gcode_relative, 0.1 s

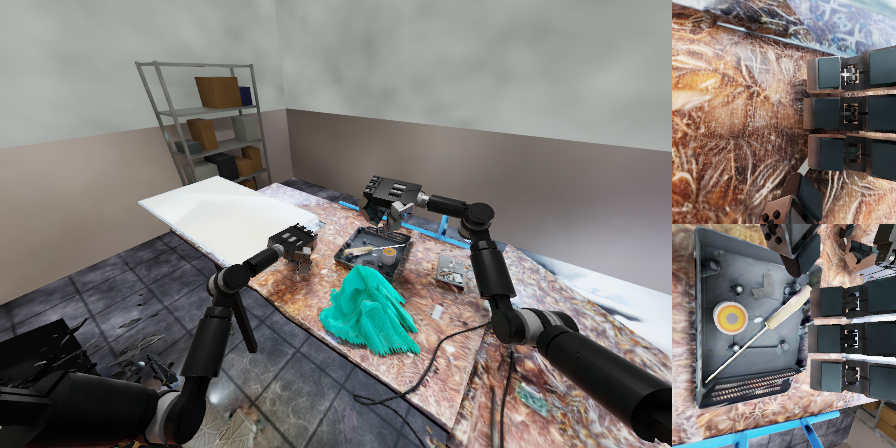R 665 -135 172, 14 -2 -99, -91 -40 -12, 18, tips -113 -70 126, -94 -93 123, -71 -111 123, -47 -128 115. L 640 118 3, -9 19 -98, 98 18 -6, 13, tips -109 74 124, -90 89 118, -66 106 119, -44 125 112. Base. Camera 34 1 600, 83 -1 -55, 0 -100 0

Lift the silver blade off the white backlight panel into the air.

T1 G91 G1 X0.0 Y0.0 Z0.0 A0.0 B0.0 C0.0 S18.2
T2 G91 G1 X0.7 Y0.1 Z0.8 A0.0 B0.0 C0.0 S12.1
